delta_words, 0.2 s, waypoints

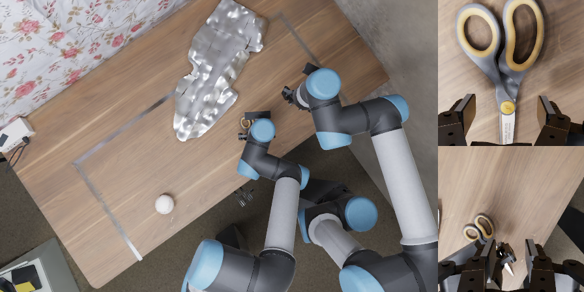R 251 1116 202, 0 100 1, 89 1 -46, 28. L 143 1382 119, 0 100 0, 100 0 6, 55. Camera 1429, 0 100 6, 100 0 0

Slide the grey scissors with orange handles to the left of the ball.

R right 0 tipaway 0 open 1 L down 7 near 1 tipaway 0 close 1
